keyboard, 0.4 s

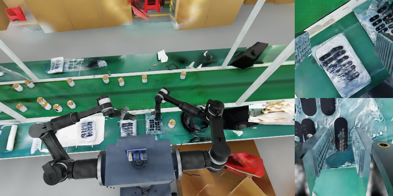R 65 1376 589, 0 100 0, -5 0 100, 26. L -146 1121 512, 21 90 39, 87 1 -49, 71. Camera 1398, -1 87 50, 100 1 0

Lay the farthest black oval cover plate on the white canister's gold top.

R> x6
